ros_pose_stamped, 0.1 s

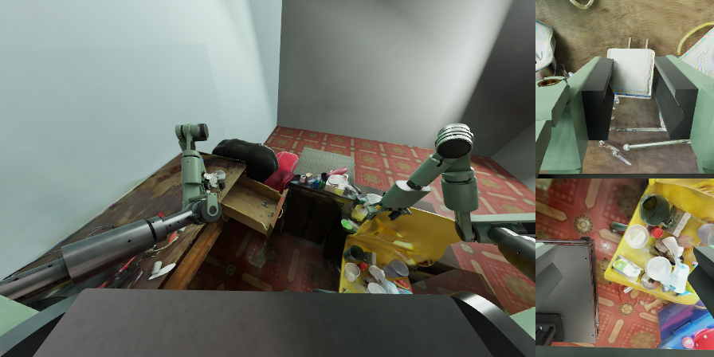R 437 -444 105, 3 1 -100, 0 -100 -1, 75. L 631 333 38, 0 0 -100, -100 8 0, 24. Base. Camera 103 -3 630, 73 1 -68, 1 -100 0
right_pose: {position: {x: 0.4365, y: -0.4439, z: 0.1051}, orientation: {x: -1.000, y: 0.000, z: -0.017, w: 0.006}}
right_gripper: {position: 0.0754}
left_pose: {position: {x: 0.6310, y: 0.3333, z: 0.0378}, orientation: {x: -0.680, y: 0.733, z: 0.000, w: 0.002}}
left_gripper: {position: 0.0237}
base: {forward: 0.0000, left: 0.0000, turn_left: 0.000}

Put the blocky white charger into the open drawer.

right_pose: {position: {x: 0.4364, y: -0.4441, z: 0.1050}, orientation: {x: -1.000, y: 0.000, z: -0.017, w: 0.006}}
left_pose: {position: {x: 0.6310, y: 0.3333, z: 0.0378}, orientation: {x: -0.680, y: 0.733, z: -0.001, w: 0.003}}
left_gripper: {position: 0.0176}
base: {forward: -0.0002, left: 0.0000, turn_left: 0.000}
